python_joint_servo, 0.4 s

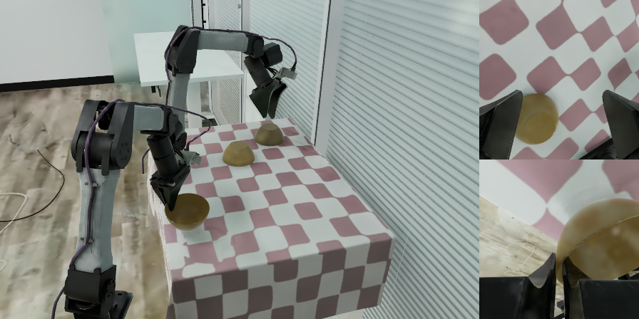R joints 83 117 93 -63 11 16, 70 51 74, 21 2 -98, 90 -40 18, 6. L joints 37 100 90 -70 44 42, 322 424 191, 51 -48 -71, -28 -88 39, 87. Camera 336 -804 725, -8 86 -50, 100 9 0
right.servo_j([1.443, 2.047, 1.624, -1.103, 0.200, 0.283])
right.gripper.move(0.006)
left.servo_j([0.641, 1.742, 1.564, -1.219, 0.766, 0.727])
left.gripper.move(0.087)

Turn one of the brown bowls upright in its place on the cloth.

right.servo_j([1.459, 2.084, 1.572, -1.152, 0.260, 0.326])
right.gripper.move(0.000)
left.servo_j([0.633, 1.660, 1.501, -1.123, 0.712, 0.695])
